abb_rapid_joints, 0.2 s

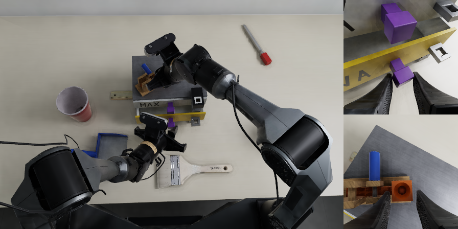R joints 37 111 -88 -4 45 7, 389 -14 164, 40 24 -89, 55 -84 2, 36. L joints -62 115 -37 -32 -36 -8, 263 -21 46, 65 -47 -60, -42 -88 22, 29. Camera -3 -2 848, 36 -3 -93, -3 -100 2
T_ROB_R: MoveAbsJ [37.3,111.3,-87.6,-4.1,45.0,6.6], vmax, fine, tool0;
T_ROB_R: g_MoveTo 36.2;
T_ROB_L: MoveAbsJ [-61.9,115.1,-37.1,-31.7,-35.8,-8.5], vmax, fine, tool0;
T_ROB_L: g_MoveTo 29.0;

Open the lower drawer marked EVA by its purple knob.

T_ROB_R: MoveAbsJ [37.8,107.9,-81.3,-5.7,37.1,7.7], vmax, fine, tool0;
T_ROB_R: g_MoveTo 36.0;
T_ROB_L: MoveAbsJ [-70.5,112.4,-33.2,-41.0,-38.2,-7.4], vmax, fine, tool0;
T_ROB_L: g_MoveTo 11.7;
